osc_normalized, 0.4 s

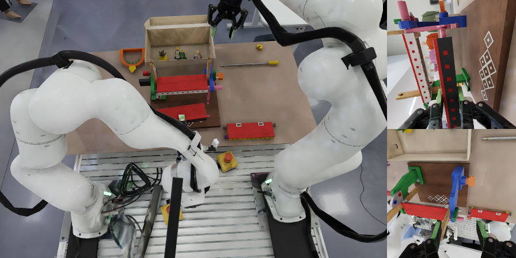R 490 -168 308, -31 20 -93, 4 -98 -22, 65. L 247 4 107, 99 9 -9, -9 1 -100, 26. Camera -193 -21 939, 43 -2 -90, -7 -100 -1

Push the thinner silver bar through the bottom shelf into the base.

[0.185, -0.254, -0.054, 0.198, 0.021, 0.231, -0.57, 0.040, -0.031, -0.065, -0.024, 0.011, -0.040, 1.00]
